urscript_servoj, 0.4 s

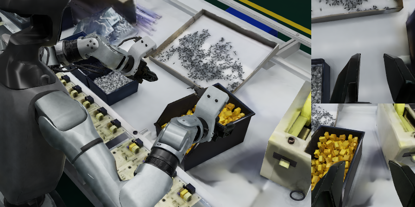R joints -18 -62 -5 -23 78 39 -17, 344 -218 210, 88 15 -45, 14 -99 -5, 53. L joints -56 38 -33 -3 -88 47 58, 379 85 140, 73 -8 -68, -12 -99 -1, 28. Camera -210 -664 889, 47 58 -67, 78 -63 0
servoj([-0.3071, -1.0839, -0.0806, -0.4093, 1.3544, 0.6806, -0.2883]) # right
rq_move(90) # right
servoj([-0.9736, 0.6563, -0.5688, -0.0552, -1.5341, 0.8167, 1.0103]) # left
rq_move(169) # left

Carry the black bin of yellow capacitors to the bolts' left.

servoj([-0.9478, -0.7079, 0.3286, 0.1324, 1.4112, 0.8748, -0.7691]) # right
rq_move(150) # right
servoj([-1.2276, 0.2406, -0.6917, 0.3366, -1.4237, 0.7215, 1.0953]) # left
rq_move(148) # left
